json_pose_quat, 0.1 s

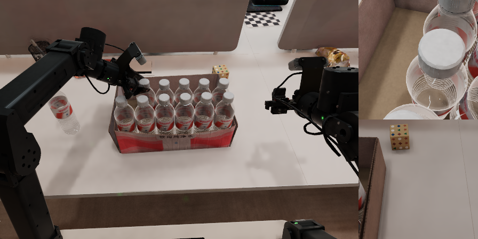R 305 -290 292, 86 4 -50, 5 -100 -1, 55. L 438 86 217, 29 -72 -63, -93 -37 -1, 50. Camera -119 8 714, 64 -4 -77, -5 -100 1
{"right": {"position": [0.305, -0.290, 0.292], "rotation": [0.015, -0.867, -0.018, -0.498], "gripper": 0.055}, "left": {"position": [0.438, 0.086, 0.217], "rotation": [0.238, 0.745, -0.509, 0.358], "gripper": 0.050}}

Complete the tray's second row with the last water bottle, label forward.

{"right": {"rotation": [0.014, -0.867, -0.018, -0.499]}, "left": {"position": [0.430, 0.096, 0.235], "rotation": [0.244, 0.749, -0.507, 0.348]}}
